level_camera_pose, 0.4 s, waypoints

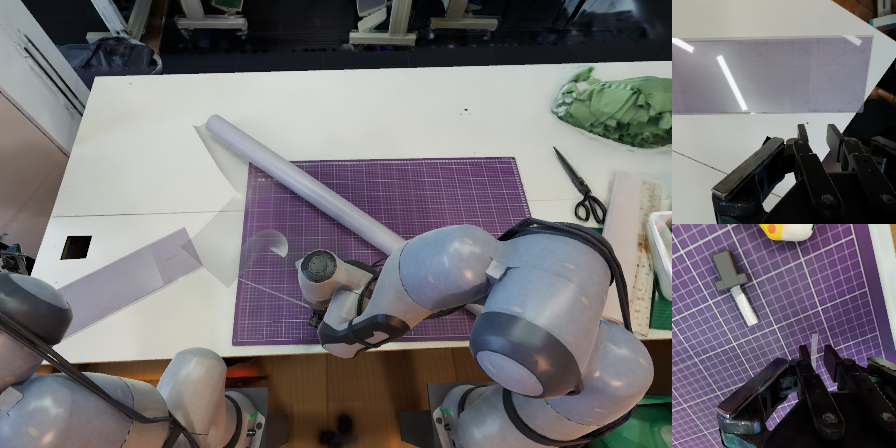R -34 1028 256, 0 100 0, -36 0 -93, 22. L -759 861 295, 0 100 0, -86 1 -51, 27. Camera 1056, 0 89 45, 100 0 0
R492757314500600500464500407022 L310715324500600500414501449027

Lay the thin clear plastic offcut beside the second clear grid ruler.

R490756315500600500465500406023 L310715324500600500414500449027
